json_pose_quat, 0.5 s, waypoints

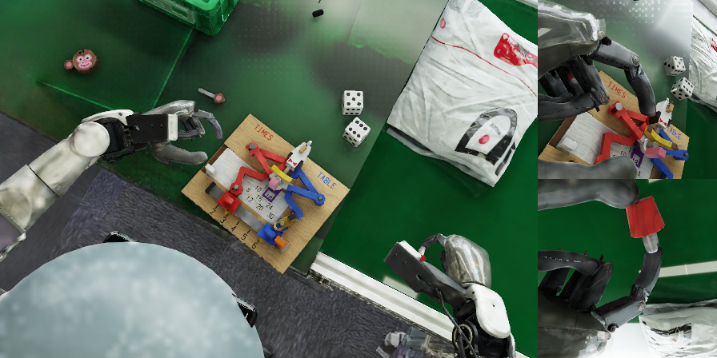R 407 -278 91, -3 37 -93, 99 12 2, 35, tips 93 96 104, 39 146 135, 15 103 70, -4 109 76, -20 104 68. L 385 158 196, -13 -93 -34, -99 15 -3, 34, tips 95 -104 97, 41 -146 134, 15 -102 70, -3 -112 70, -17 -107 70. Camera 141 -94 1157, 24 13 -96, 47 -88 0
{"right": {"position": [0.407, -0.278, 0.091], "rotation": [0.136, -0.649, -0.736, -0.131], "gripper": 0.035, "thumb": [0.093, 0.096, 0.104], "index": [0.039, 0.146, 0.135], "middle": [0.015, 0.103, 0.070], "ring": [-0.004, 0.109, 0.076], "little": [-0.020, 0.104, 0.068]}, "left": {"position": [0.385, 0.158, 0.196], "rotation": [0.429, 0.526, -0.626, 0.384], "gripper": 0.034, "thumb": [0.095, -0.104, 0.097], "index": [0.041, -0.146, 0.134], "middle": [0.015, -0.102, 0.070], "ring": [-0.003, -0.112, 0.070], "little": [-0.017, -0.107, 0.070]}}

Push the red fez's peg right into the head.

{"right": {"position": [0.400, -0.156, 0.137], "rotation": [0.295, -0.604, -0.686, -0.277], "gripper": 0.000}, "left": {"position": [0.387, 0.106, 0.206], "rotation": [0.498, 0.489, -0.519, 0.493], "gripper": 0.030, "thumb": [0.096, -0.103, 0.097], "index": [0.041, -0.147, 0.134]}}
